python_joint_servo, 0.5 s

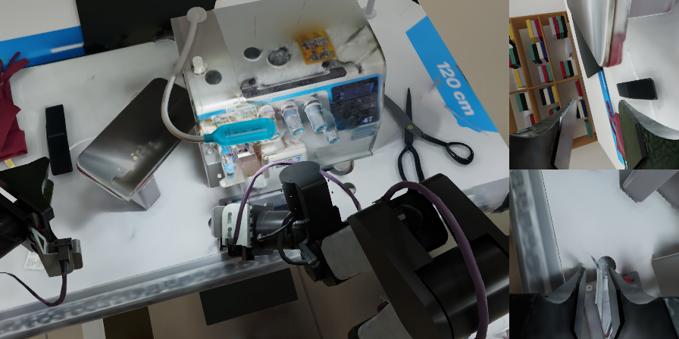R joints 11 90 13 39 -48 -52, 262 -91 26, 38 83 -41, 91 -25 35, 23. L joints 1 89 28 33 47 111, 383 152 122, 61 -73 -32, -21 24 -95, 45. Camera -28 -64 779, 45 -13 -88, -27 -96 0
right.servo_j([0.189, 1.578, 0.233, 0.688, -0.843, -0.908])
right.gripper.move(0.023)
left.servo_j([0.011, 1.557, 0.492, 0.573, 0.826, 1.931])
left.gripper.move(0.045)

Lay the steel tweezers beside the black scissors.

right.servo_j([0.193, 1.591, 0.256, 0.718, -0.819, -0.898])
right.gripper.move(0.000)
left.gripper.move(0.044)
